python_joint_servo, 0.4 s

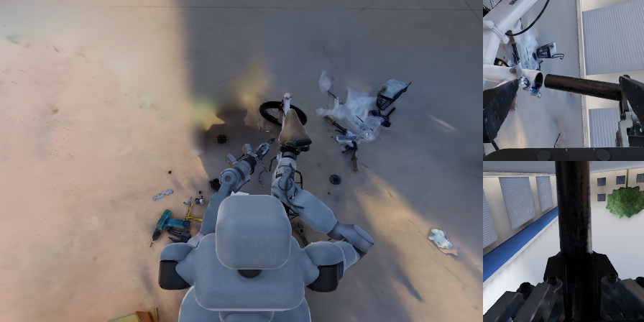R joints -36 51 -17 112 -136 6 -65, 628 -223 562, 97 -23 6, 23 97 4, 18. L joints 47 -90 -7 -102 -95 21 -33, 600 -123 499, 74 -65 -16, 2 -22 97, 91. Camera -134 27 1565, 51 0 -86, 0 -100 1
right.servo_j([-0.626, 0.894, -0.295, 1.958, -2.371, 0.099, -1.126])
right.gripper.move(0.018)
left.servo_j([0.828, -1.579, -0.124, -1.772, -1.655, 0.359, -0.567])
left.gripper.move(0.091)

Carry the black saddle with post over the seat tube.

right.gripper.move(0.000)
left.servo_j([0.547, -1.474, -0.124, -1.646, -2.013, 0.572, -0.711])
left.gripper.move(0.085)
